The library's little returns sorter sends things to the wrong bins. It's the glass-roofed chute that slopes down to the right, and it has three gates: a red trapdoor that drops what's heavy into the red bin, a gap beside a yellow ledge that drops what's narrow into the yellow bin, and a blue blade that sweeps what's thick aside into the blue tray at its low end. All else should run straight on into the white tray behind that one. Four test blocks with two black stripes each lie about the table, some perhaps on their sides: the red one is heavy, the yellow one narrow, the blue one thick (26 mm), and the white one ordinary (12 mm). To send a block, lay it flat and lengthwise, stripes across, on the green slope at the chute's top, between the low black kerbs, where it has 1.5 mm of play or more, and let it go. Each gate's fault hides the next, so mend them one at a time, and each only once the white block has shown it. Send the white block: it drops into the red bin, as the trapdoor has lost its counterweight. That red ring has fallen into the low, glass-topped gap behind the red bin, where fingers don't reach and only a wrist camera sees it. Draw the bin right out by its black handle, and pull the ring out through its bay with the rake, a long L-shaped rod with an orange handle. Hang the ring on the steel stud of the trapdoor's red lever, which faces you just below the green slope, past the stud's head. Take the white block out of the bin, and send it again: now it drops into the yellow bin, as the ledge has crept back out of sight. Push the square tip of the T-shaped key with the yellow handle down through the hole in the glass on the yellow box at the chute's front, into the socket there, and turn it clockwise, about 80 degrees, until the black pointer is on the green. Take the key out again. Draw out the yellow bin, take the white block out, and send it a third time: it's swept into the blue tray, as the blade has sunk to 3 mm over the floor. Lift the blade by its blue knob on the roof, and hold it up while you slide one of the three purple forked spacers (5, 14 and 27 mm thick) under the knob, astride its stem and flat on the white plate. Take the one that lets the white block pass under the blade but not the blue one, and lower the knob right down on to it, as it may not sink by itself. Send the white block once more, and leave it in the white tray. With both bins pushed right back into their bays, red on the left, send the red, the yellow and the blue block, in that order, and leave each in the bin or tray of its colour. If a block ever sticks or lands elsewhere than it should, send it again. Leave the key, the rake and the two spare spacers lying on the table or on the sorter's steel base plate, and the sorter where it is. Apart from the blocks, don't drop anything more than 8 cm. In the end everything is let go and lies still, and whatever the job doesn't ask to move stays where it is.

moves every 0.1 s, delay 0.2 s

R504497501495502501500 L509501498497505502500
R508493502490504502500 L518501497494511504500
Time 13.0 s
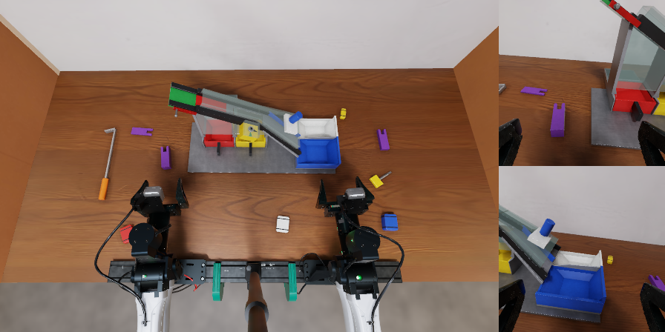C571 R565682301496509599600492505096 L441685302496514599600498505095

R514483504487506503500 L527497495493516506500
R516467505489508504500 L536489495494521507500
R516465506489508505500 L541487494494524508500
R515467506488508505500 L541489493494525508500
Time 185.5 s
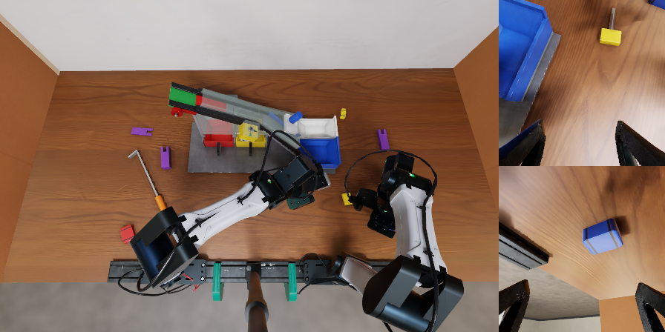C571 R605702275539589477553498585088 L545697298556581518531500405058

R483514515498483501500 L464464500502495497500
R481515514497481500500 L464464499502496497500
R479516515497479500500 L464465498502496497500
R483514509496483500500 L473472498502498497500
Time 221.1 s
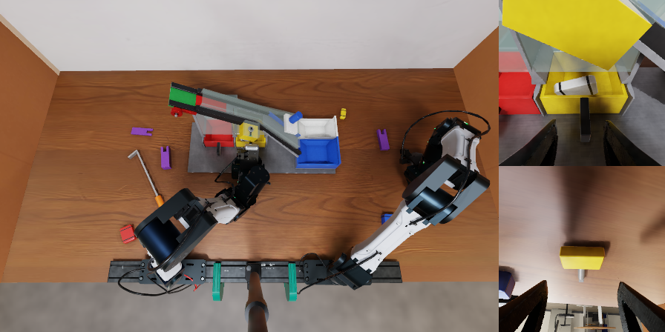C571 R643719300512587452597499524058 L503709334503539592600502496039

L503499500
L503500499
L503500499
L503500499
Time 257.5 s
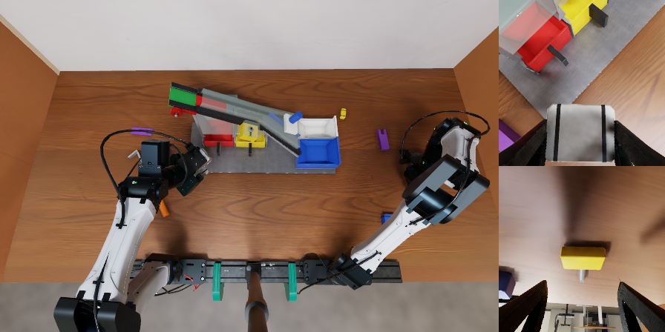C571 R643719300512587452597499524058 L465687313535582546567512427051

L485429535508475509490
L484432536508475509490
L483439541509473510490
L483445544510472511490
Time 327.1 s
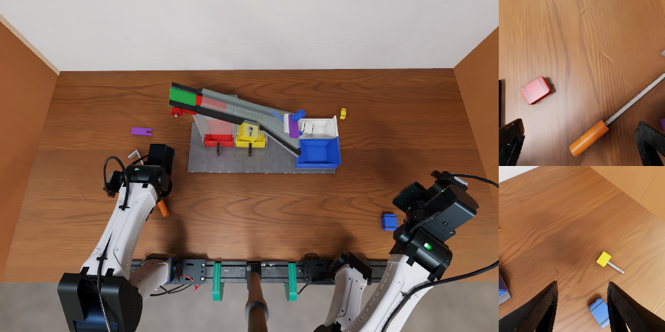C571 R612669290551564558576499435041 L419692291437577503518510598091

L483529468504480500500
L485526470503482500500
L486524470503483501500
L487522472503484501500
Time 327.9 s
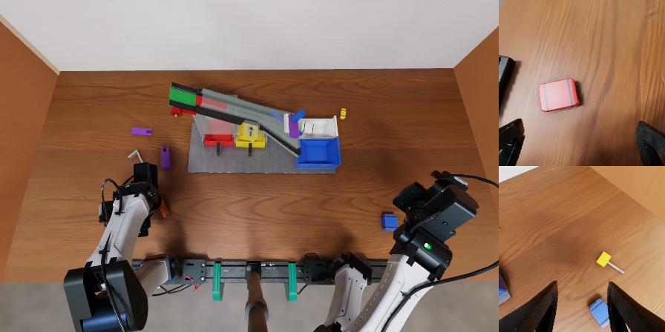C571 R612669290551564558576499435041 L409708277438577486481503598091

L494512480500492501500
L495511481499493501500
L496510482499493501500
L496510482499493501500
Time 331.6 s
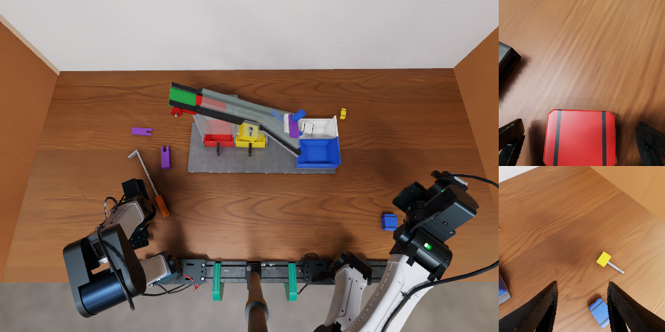C571 R612669290551564558576499435041 L401724267441576474459499591091

hold
hold
L501500501501500500460
L501500501501500500460
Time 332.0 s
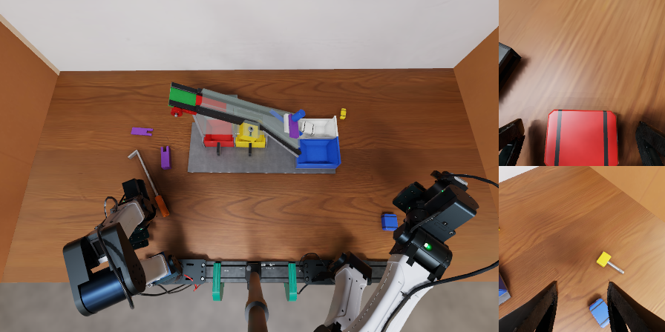C571 R612669290551564558576499435041 L401725267441576474460500592091

L501500501501500500460
L501500501500500500460
L501500500500500500460
L500500500500500500460
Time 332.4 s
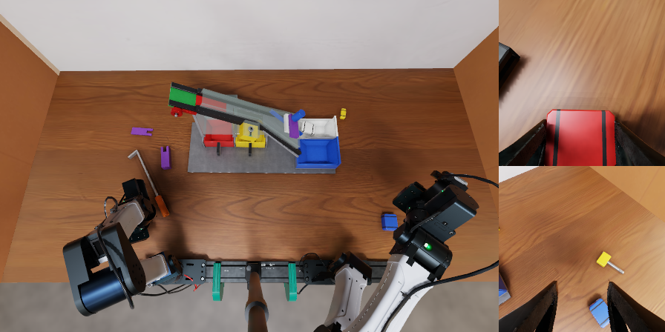C571 R612669290551564558576499435041 L401725267441577474460500592052

L500500500500500500460
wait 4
R497506513499497502500 L501490501
R494513526497495504500 L503480502
R494515529496496504500 L501475505502501501490
R494515530496497504500 L498470520505504505490
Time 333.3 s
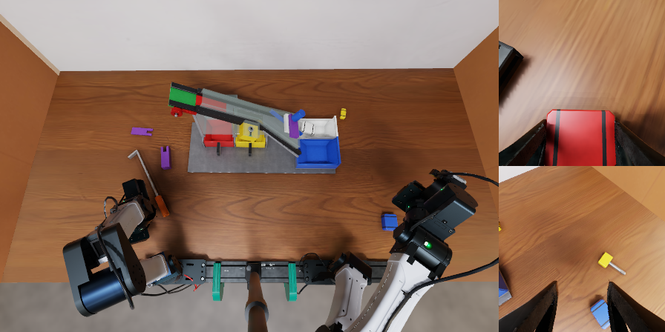C571 R612670292549565559577499437041 L402724265443577472460503592052

R495512532496498504500 L499468525504507506490
R495511535496497504500 L502467526503508506490
R499503527 L499473521504506506490
R499500528500499501500 L500473525504508507490
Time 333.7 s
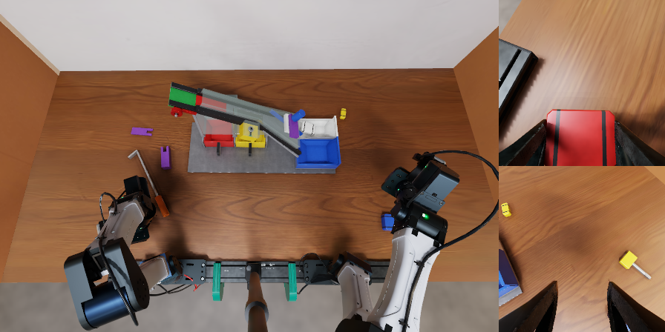C571 R608679303538573556582500443041 L405718266443578473464507593052

R498501533499498502500 L503472527502511507490
R496506540498497503500 L506468531502514508490
R498503529 L501472526503510508490
R497503530499498502500 L501470526503510509490
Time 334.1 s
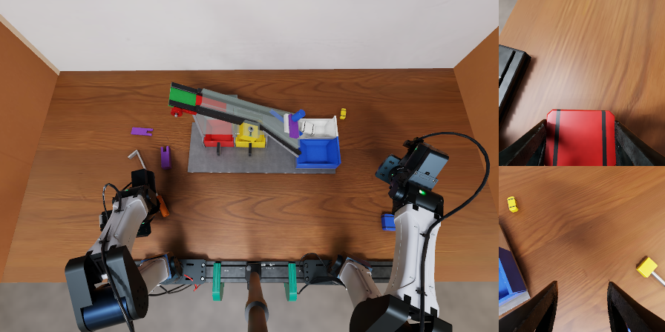C571 R606684313533578554585501447041 L408713272441578478475508596052

R497503535499497502500 L503467527502512509490
R495507542498495503500 L505464532502514510490
R496504530499497503500 L501470526503510509490
R495503532499496503500 L502469525502511509490
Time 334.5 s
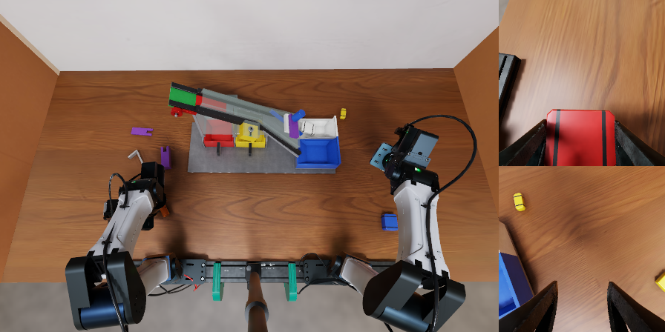C571 R605689323527581551587501451041 L412707278437576484487509599052

R494503537500495504500 L504467526500513509490
R491509543498494505500 L507463531500516509490
R492508531498495505500 L503469526501512508490
R491507532498495505500 L503468525500513508490
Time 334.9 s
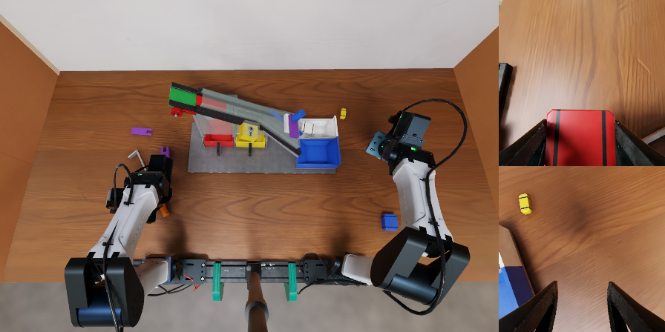C571 R604693333523584549589502455041 L415701284434575492498510600052

R491507536498495505500 L505466526499514508490
R489511543497493506500 L508461531500517509490
R490509530498495505500 L504468525501513509490
R491509531498495505500 L504467524500513509490
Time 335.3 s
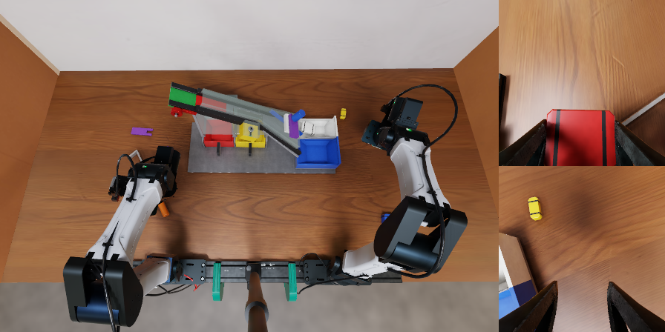C571 R602698343516587546591504459041 L419694290432574499511512599052

R490508535498494505500 L506465525499514509490
R489512544497493506500 L509460531500517509490
R490511530497494505500 L505466525500513508490
R490511531498493505500 L505466523499513508490
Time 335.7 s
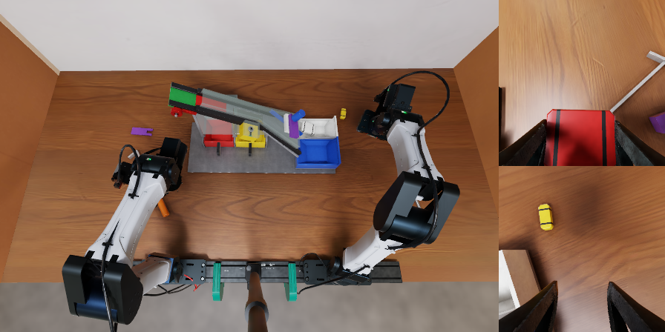C571 R600702353510590542593507463041 L423687296431572506523514596052

R489510535498492505500 L507464525499515509490
R488513543497491505500 L510459530500517509490
R489512531498493504500 L506465523501513508490
R489512531498493504500 L506464524500514509490
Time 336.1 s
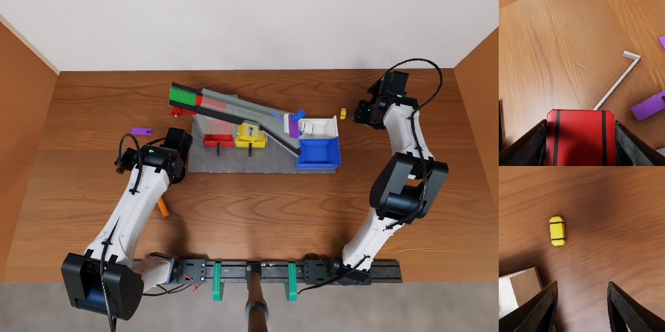C571 R598707364503593537594510468041 L427680303431572514536517592052

R489510532497493505500 L509461527499517509490
R490511536499493505500 L511460529499517509490
R491510523500494504500 L512458529499519510490
R493505511500496503500 L512458530498520510490
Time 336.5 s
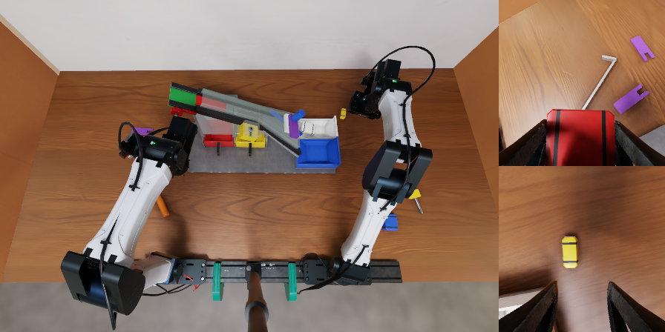C571 R596711374497595533595512472041 L431673310433571522548519585052

R495499505501497502500 L511461527499518510490
R496497506502498501500 L512461528498518510490
R496499504 L514461530498520510490
R496500504 L511464526499517509490
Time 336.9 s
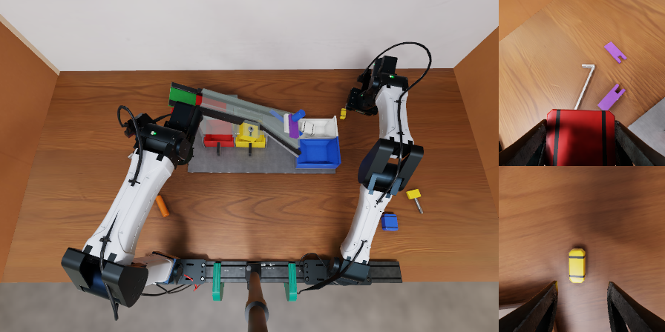C571 R595714377495595531596514475041 L436665318436570532562524574052

R497500504 L513466528499519509490
R497501503 L517466532499521508490
R498502501 L515471527499517507490
R499502499 L517475527498519507490
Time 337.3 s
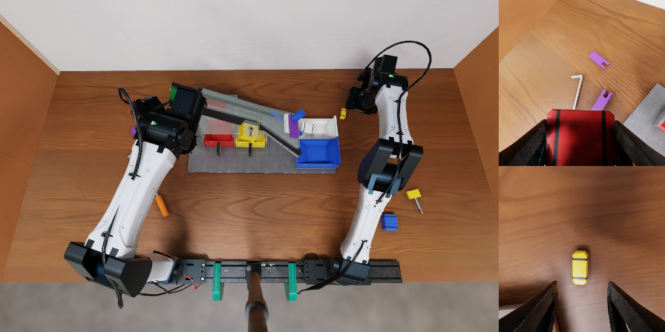C571 R594713378494594533596515476041 L440658326439568541573530561052

R500501500 L520476531498521507490
L524477537498525507490
L526480538497526507490
L526487537496527507490
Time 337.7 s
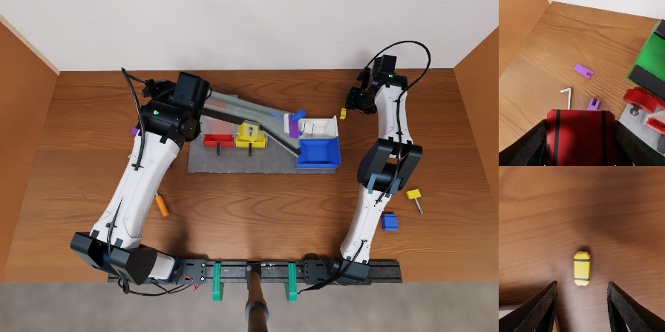C571 R594713378493594533596515476041 L445654334444568548581534548052

L526491537496527507490
L519491525498520506490
L516491523499518505490
L514490522501516504490
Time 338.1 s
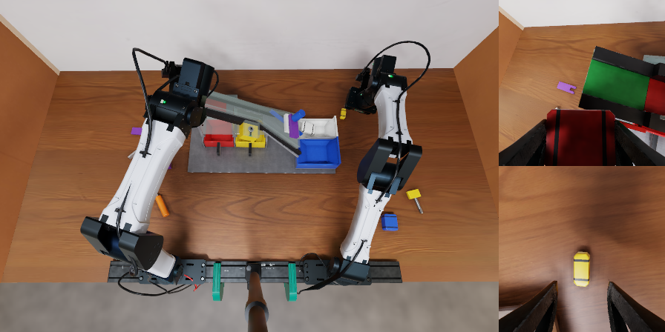C571 R594713378493594532596515476041 L453655347456569558589540521052

L514490524501515503490
L509493520501512503490
L506492518503509502490
L502491515504506501490
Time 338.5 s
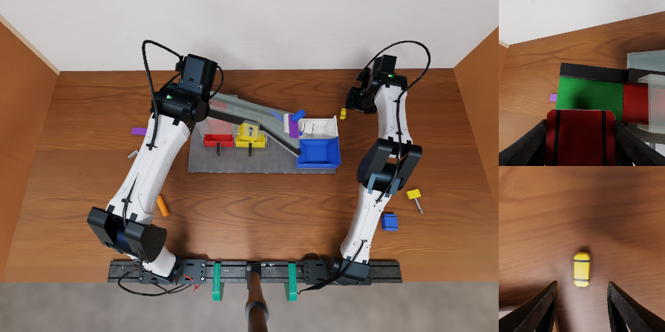C571 R594713378493594533596515476041 L458658353463570561590543504052

L498492512503504501490
L495495510503502501490
L494496510503501501490
L493497508503500501490
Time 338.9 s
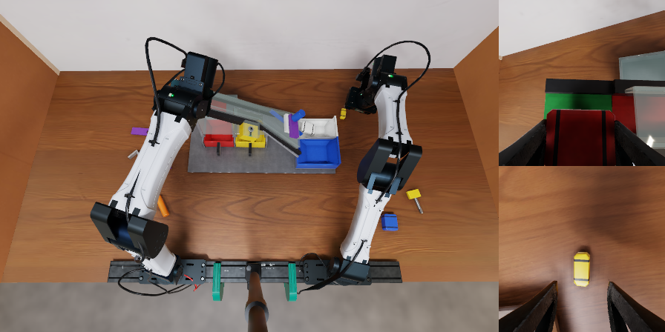C571 R594713378493594532596515476041 L460658357468570563590544498052

L493500507
L494500506
L495497505
L496495504
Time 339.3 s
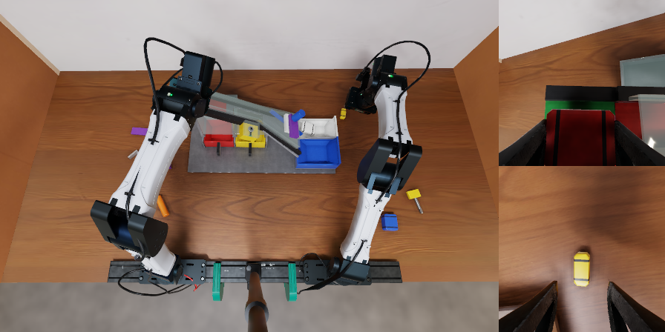C571 R594713378493594532596515476041 L459659358468570564590544497052

L496494504
L496494504
L496494503
L496495502
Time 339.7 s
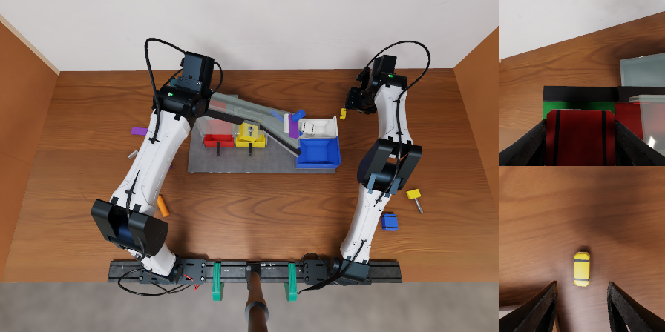C571 R594713378493594532596515476041 L459660359468570564590544497052

L497496501
L498496501
L499497500
L499497500
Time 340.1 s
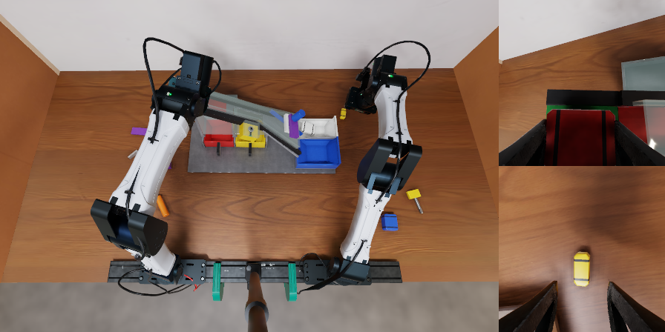C571 R594713378493594532596515476041 L458659359468569565590544498052

L499497500
L498497500
L498497500
L499497500
L499497500
L499497500
L500498500
L500498500
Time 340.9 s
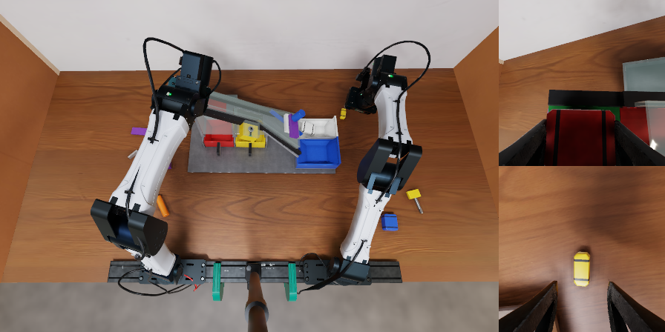C571 R594713378493594532596515476041 L458659360467569565590545498052

L500498500
L500498500
L500498500
L500498500
L500498500
L498501500
L496503501
L495506501
L496509498499500501490
L497510497
L497510496
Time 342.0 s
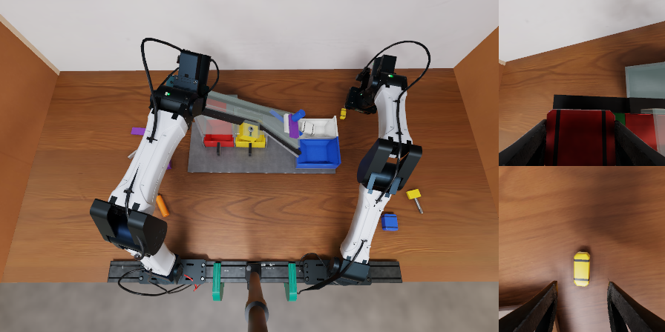C571 R594713378493594532596515476041 L457659361467567566590544500052

L496508496
L496504496
L497502495
L497502495
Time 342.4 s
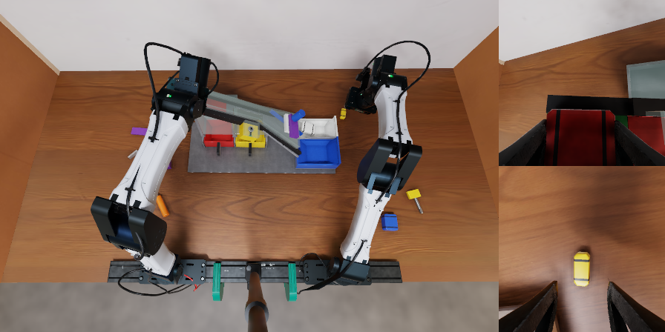C571 R594713378493594532596515476041 L456662362466567566589545500052

L497502495
L497502495
L498502495
L498502495
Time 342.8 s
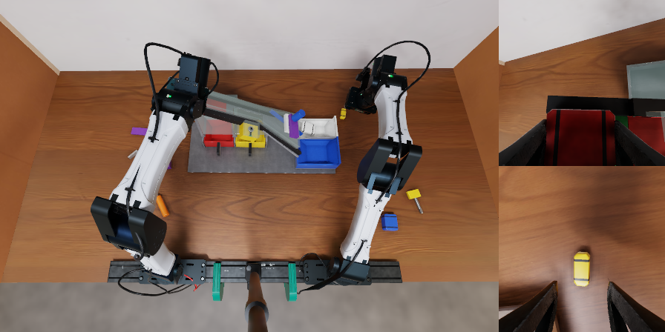C571 R594713378493594532596515476041 L456662362466567566589545499052

L499502497
L501501498
L502501499
L502500499
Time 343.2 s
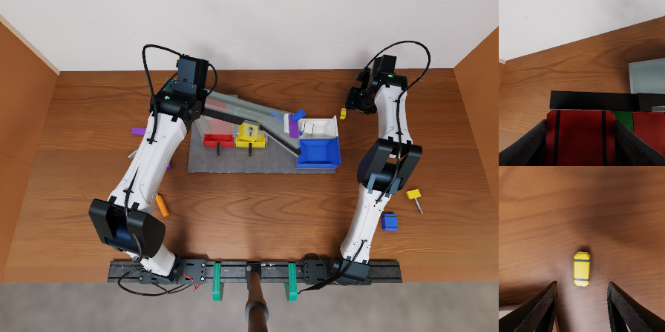C571 R594713378493594532596515476041 L455662361466567566589546499052

L502500499
L502500499
L502500499
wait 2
L501500500500500500514
L501500500500500500508
L501500500500500500506
L501502501
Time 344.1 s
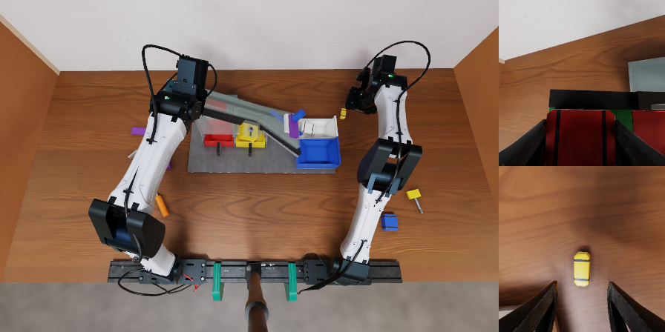C571 R594713378493594532596515476041 L455662360466568566589545499057

L500502501
L500502501
hold
L503496500
L505491499
L507484499
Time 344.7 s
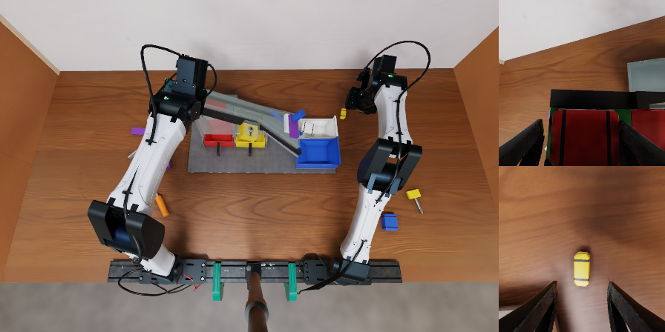C571 R594713378493594532596515476041 L455662360467568566589545499060

L510480499
L508485502
L507494504
L506501504
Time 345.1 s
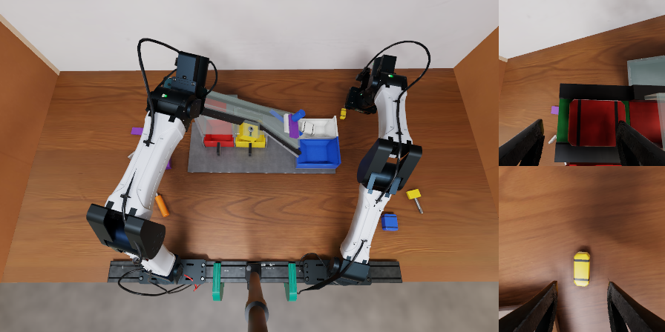C571 R594713378493594532596515476041 L456658358466568565589545499060

L506503504
L507503504
L507503504
L506504504
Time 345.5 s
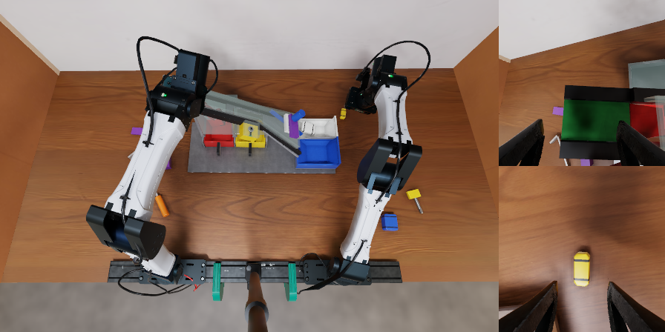C571 R594713378493594532596515476041 L456656358465567566589545501060

L503506503
L502507502
L501504501
L501502500
